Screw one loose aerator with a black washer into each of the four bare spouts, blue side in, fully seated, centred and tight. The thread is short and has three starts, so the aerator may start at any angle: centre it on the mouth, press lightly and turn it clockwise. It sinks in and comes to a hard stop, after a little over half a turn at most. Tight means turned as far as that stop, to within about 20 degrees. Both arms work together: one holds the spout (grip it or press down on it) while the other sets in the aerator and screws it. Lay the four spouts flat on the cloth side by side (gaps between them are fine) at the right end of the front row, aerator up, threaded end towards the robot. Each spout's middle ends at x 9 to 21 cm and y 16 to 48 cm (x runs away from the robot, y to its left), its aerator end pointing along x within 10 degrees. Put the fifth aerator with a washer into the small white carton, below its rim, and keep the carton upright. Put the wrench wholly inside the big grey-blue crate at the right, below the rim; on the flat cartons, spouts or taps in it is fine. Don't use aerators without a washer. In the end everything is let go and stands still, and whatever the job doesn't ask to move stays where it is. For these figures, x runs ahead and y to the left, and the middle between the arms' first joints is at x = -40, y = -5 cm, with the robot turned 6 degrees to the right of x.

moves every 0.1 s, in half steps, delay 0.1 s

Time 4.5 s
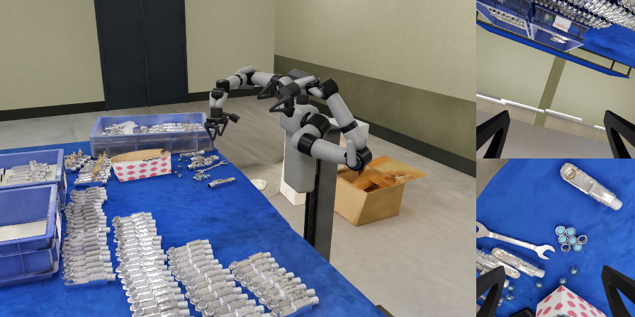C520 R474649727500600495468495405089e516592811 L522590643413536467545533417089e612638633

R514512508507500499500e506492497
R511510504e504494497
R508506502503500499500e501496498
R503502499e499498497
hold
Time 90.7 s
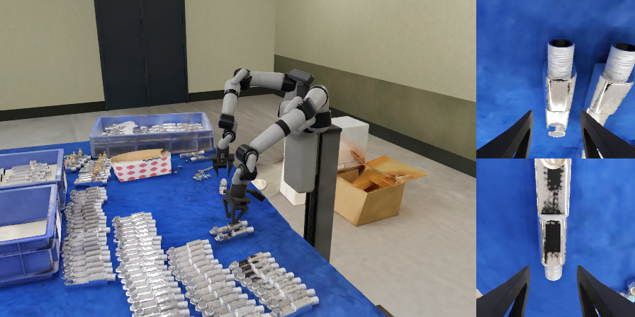C520 R481684698501600500400501497044e504585758 L493684598480598491548502412044e560593638

R430484603500454500500 L503444565515450490500
R430502619503452499500 L504464580518446487500
R434498612501450498500 L509470576519444486500
R432492607498450499500 L506470567521444487500
R425494612500452500500e514512574 L504468571526448487500
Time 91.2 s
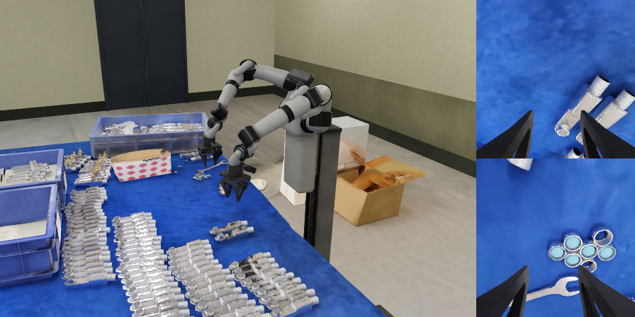C520 R464681723500600500412500452045e511578777 L494672616493600502582507444044e566585641

R422496617502452501500e506522567 L501472573535454487500
R430502615501452498500 L500478571541458488500
R432502611499452497500 L496482566547464489500
R430502610501452498500 L492484569551468489500
R430504610500452500500 L491492566555472491500
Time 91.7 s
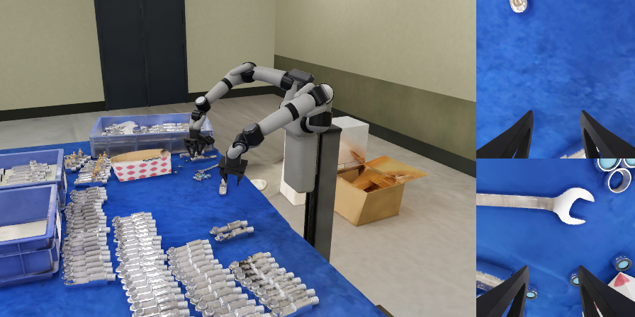C520 R445679752500600500444500417045e510584789 L493665634496593535598511482044e570583641

R432506607498452499500 L494496565557476492500
R449528579499466497500 L492496560558478493500
R469550549501478498500 L491496557559480496500
R494560506500486496500e473544492 L490498556561482497500
R500552491 L490500556560484499500
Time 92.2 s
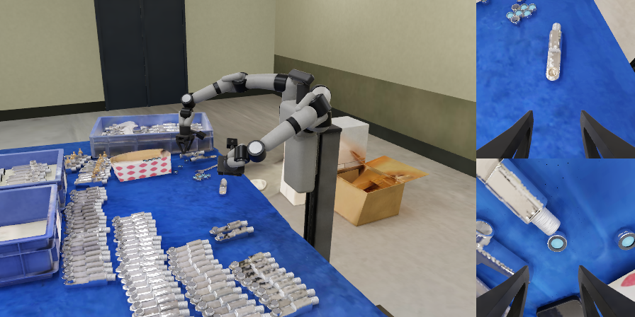C520 R431684774499600501473501404045e502595787 L489661650487564576599510509044e571591635

R503528495 L488498555561486501500
R500508500 L489496553561488501500
R497500496 L490498547558490502500
R497500496 L489500544554492502500
R497500496 L492502535540494502500
